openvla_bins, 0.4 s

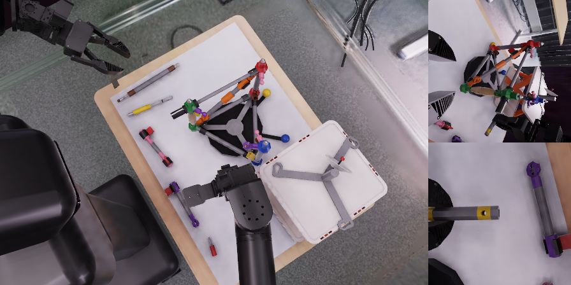R 43 129 1028, -1 20 98, -32 -93 18, 17. L -239 -210 928, 83 38 41, -29 92 -25, 40. Camera 1102, 0 -25 -97

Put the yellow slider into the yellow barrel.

120 104 99 153 121 130 0 127 138 147 125 103 113 110
